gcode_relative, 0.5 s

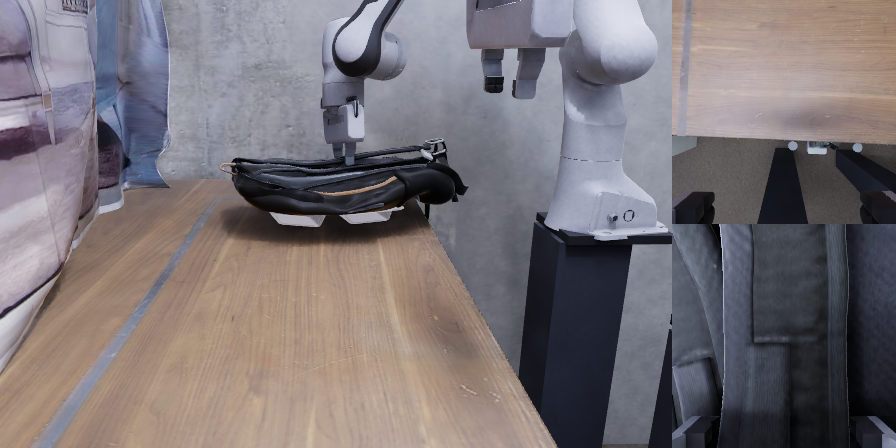R 473 -375 122, -1 16 -99, 22 -96 -16, 69. L 330 252 310, -1 0 -100, 3 -100 0, 78. Camera 520 858 341, -2 -96 -28, -100 2 0

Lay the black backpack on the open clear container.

T1 G91 G1 X-0.8 Y-2.6 Z-16.0 A0.1 B-0.2 C0.0 S28.2
